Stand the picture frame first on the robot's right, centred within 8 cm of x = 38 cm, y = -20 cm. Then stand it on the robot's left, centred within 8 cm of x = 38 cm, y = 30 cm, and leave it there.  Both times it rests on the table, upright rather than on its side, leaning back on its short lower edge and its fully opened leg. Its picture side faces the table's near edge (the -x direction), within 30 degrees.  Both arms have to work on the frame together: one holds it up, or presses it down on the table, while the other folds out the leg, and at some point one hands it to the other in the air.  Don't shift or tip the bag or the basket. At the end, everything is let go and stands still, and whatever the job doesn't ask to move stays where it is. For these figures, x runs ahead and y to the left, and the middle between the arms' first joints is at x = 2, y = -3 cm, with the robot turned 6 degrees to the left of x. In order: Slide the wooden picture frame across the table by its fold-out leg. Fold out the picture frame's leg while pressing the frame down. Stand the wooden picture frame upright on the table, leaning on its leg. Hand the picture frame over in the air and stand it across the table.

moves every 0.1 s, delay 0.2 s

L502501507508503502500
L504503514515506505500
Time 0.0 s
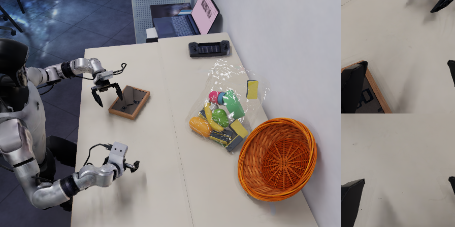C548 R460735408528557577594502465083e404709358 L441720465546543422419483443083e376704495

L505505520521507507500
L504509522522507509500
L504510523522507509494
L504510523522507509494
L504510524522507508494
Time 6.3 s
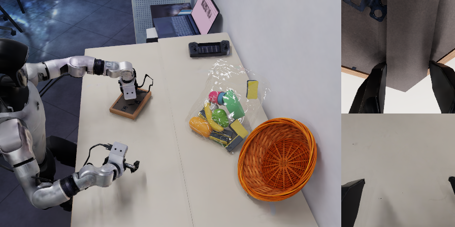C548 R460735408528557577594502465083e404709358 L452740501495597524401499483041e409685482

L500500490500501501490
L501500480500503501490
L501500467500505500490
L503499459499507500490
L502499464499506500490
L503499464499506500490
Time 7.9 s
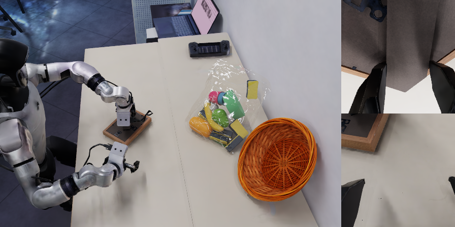C548 R460735408528557577594502465083e404709358 L454740461501597526400499506041e415683470

L501499475499503500490
L501499481499503500490
L499500490499502501518e502494493
L500499494499501500518e502494495
L499500496499501501515
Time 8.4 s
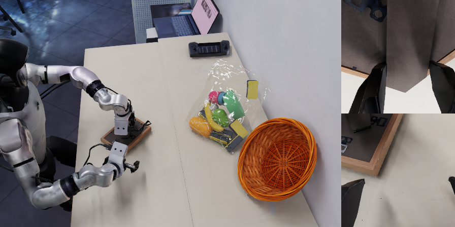C548 R460735408528557577594502465083e404709358 L455740453502597526400499510042e417683464

L499500498
L498500499
L498500498
L498500498
L499490500494501497500
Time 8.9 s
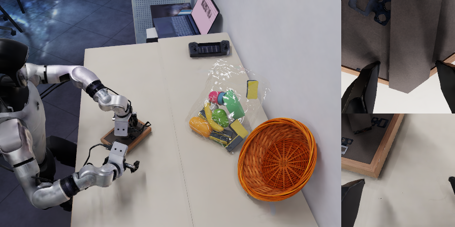C548 R460735408528557577594502465083e404709358 L455740452502597525401500511057e417681466

L500480500488504493500
L495477495482506490494
L492478487480508487494
L487482483479508487489
L486484483479508487492
L487486483479508486488
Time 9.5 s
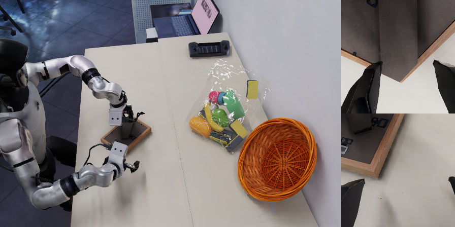C548 R460735408528557577594502465083e404709358 L451734453512599503402511514049e411680479

L488487483479508485491
L489488483479508485488
L490488484479508485492
R498498515496498501500 L491489485481508485488
R496497529492495502500 L491489486482508485491
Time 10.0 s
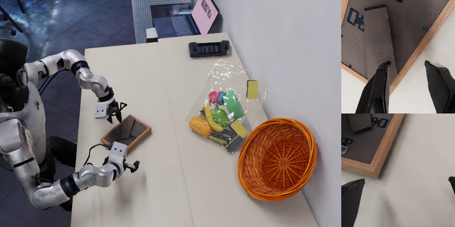C548 R460735408528557577594502465083e406709359 L443733449526593473406530515031e400683492

R495498532491495502500 L494490487486506488495
R493502532489495503492 L494491488485506488492
R493502534488494503492 L493492488485506488492
R493501531490494503495 L493493492487505489495
R493505530489495503494 L494493490486506489493
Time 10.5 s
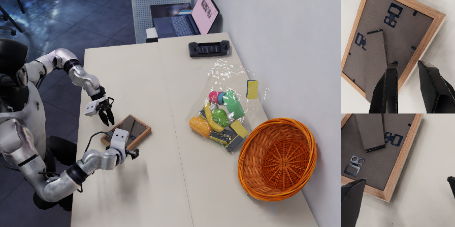C548 R459732422520566573596501473076e414708365 L438733446535580452412546513016e389687499

R494506533488495503495 L492495490485506488493
R495505530489496502500 L493496493487505490500
R495508529488496503495 L494495494487504489492
R496508528489496502495 L494496494487504489493
R497507528489496502500 L492498495488504490500
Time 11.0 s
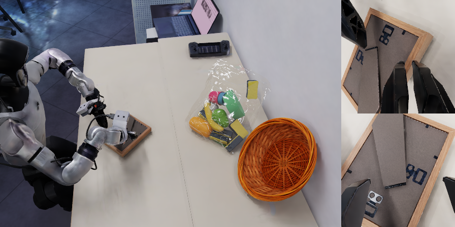C548 R457732436511576564598501481070e423704377 L434733443540564435419558508001e381689501

R499507515492498501500 L496496496492503493500
R500506512493498501495 L498496499496502496500
R500504513495498500495 L500497500
R500502515495498500500
R500502513496498499500
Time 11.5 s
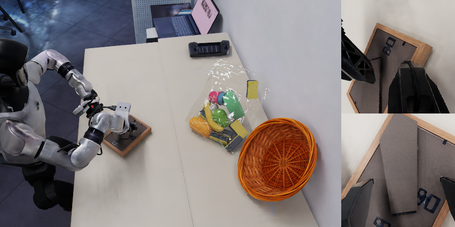C548 R455734446506583556599502486063e427700388 L432733441542553427425566505000e378690501

R501501510496498499500
R500500510497498499500
R500500509497498499500
R500500510497498499500
R501500509497498499500
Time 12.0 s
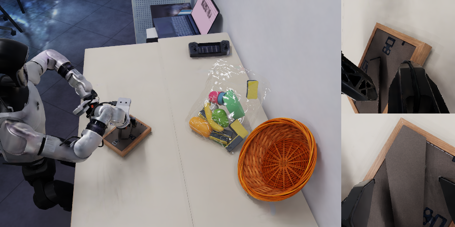C548 R455735450504585552599503488063e428698394 L432733442542553427425566504000e378690501

R501499507
R501499503
R501498502
R501497502
R501497502
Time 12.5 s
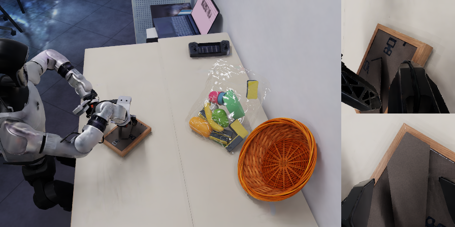C548 R455736452503587550599503489063e428697397 L432733442542553427425566504000e378690501

R501497502
R501498502
R500499502
hold
hold
hold
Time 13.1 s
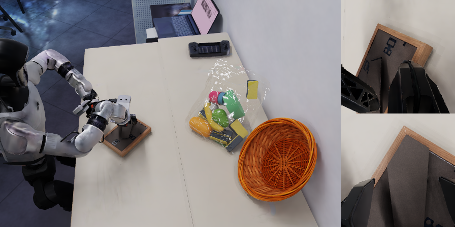C548 R455735453503587550600502490063e428696397 L432733442542553427425566504000e378690501

hold
R501502502500501500500 L500502500
R503503504500502500500 L500504500
R504504506500503500500 L500505500
R504505504 L500507500
R502507501 L499509500
R502505499 L499508500
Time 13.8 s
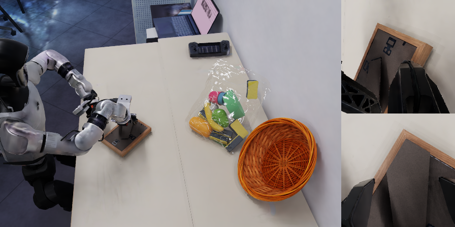C548 R455737454504587549599502488063e428696399 L432733442543553427426567504000e378691501

R500506500 L499508500
R500507500 L499508500
R499508500 L499510500
R500509499 L499510500
R499509499 L499510500
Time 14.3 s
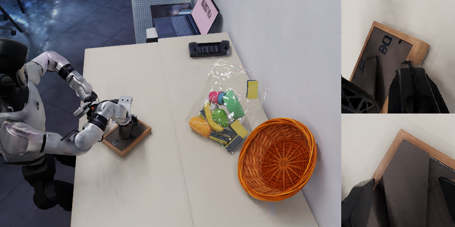C548 R456739454505587549599502488063e427697399 L432736442543553427426567504000e378692501

R499510499 L499510500
R498512498 L499510499
R500500500500500500500 L500500500
R500500500 L500500500
hold
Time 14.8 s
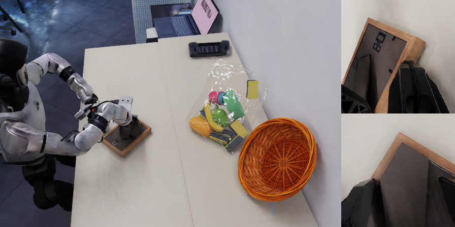C548 R457739456505586551599500489063e427698400 L432739442543553427426567504000e378694500

hold
R499501500500500500460
R499501499500500500460
R500501499500500500460
R500501499500500500460
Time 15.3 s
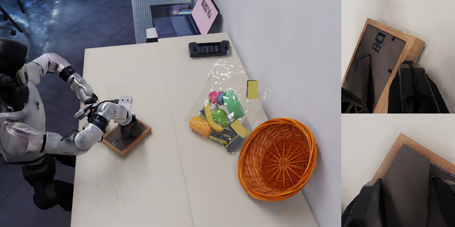C548 R456739456505586551599501489044e427697400 L432738442542553426425566504000e378693500

R500501499500500501460
R500501499500500501460
L501498499503504494500
L502495498506507489500
L502494497506508489500
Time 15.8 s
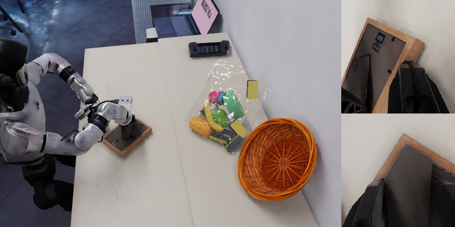C548 R456739456505586551599501489044e427698400 L432738442543553427426567505000e379693500

L502495496507510488500
L502495495508512486500
L502497496510513483500
L502500497510513483500
L501501498507509489500
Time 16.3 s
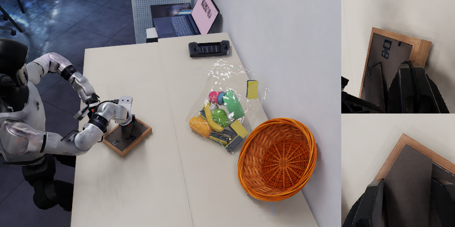C548 R456739456505586551599501489044e427698400 L434736440542553426442578523000e380693500

L500501499504505495500
hold
hold
hold
L503506497
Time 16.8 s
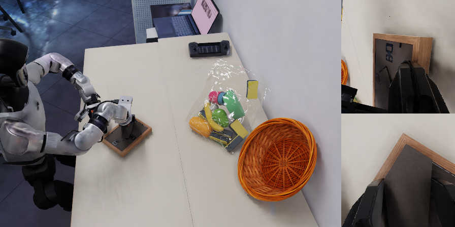C548 R456739456505586551599501489044e427698400 L434736440541553426452582532000e382693499

L506511495
L504514497
L501514502
R500497499505500499490 L498511504
R500493499510500499490 L497510504
R499487499518500499490 L497508504
